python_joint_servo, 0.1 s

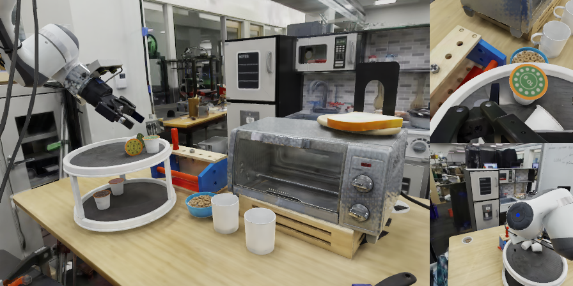R joints 40 23 -1 -111 -51 108 -47, 540 210 268, 31 -71 -64, -91 -40 0, 72. Camera -31 -427 433, 81 52 -28, 53 -85 -5
arm.servo_j([0.693, 0.402, -0.011, -1.939, -0.892, 1.887, -0.826])
arm.gripper.move(0.072)

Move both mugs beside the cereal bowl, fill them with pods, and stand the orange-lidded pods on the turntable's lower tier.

arm.servo_j([0.678, 0.420, -0.023, -1.961, -0.910, 1.936, -0.806])
arm.gripper.move(0.078)
